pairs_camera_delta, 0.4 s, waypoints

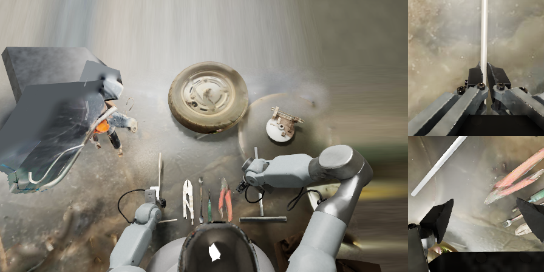R 191 211 1457, -4 26 96, -64 73 -22, 80. L -222 309 1568, 0 -2 100, 100 -3 0, 8. Camera 1612, 0 -37 -93

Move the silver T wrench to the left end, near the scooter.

R: position x=+14 y=-5 z=-4 rotation rx=+0.8 ry=+1.8 rz=+3.7 | L: position x=-5 y=+7 z=+15 rotation rx=-0.2 ry=-0.4 rz=+0.6 grip=-8
